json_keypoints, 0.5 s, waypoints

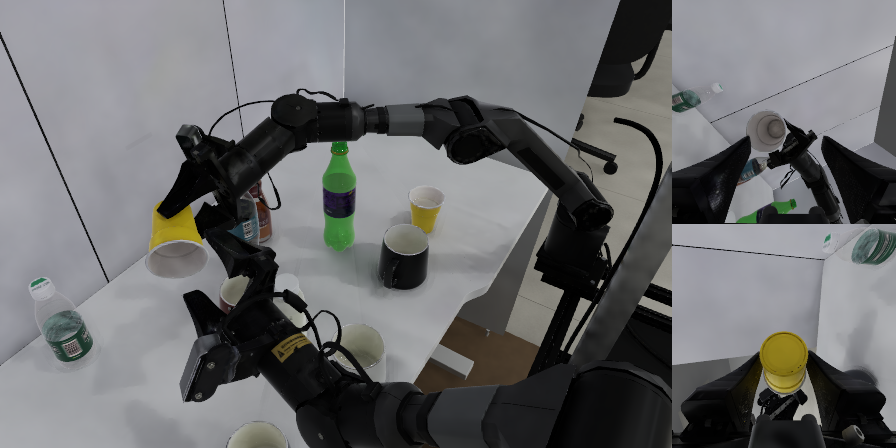R 406 211 302, 11 97 -23, -1 -23 -97, 55. L 306 261 317, 96 -21 18, -24 -32 91, 89. Camera -41 519 754, 41 -62 -67, -83 -56 0
{"right": {"points": [392.6, 94.9, 328.6, 406.1, 219.5, 338.0, 405.1, 202.7, 265.2]}, "left": {"points": [190.4, 286.4, 295.8, 292.5, 243.5, 367.3, 318.9, 278.8, 267.4]}}

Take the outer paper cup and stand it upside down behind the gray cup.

{"right": {"points": [371.9, 134.3, 297.7, 377.2, 258.1, 279.9, 400.3, 227.6, 219.1]}, "left": {"points": [183.5, 297.2, 333.9, 297.9, 253.3, 383.0, 307.8, 317.4, 294.3]}}
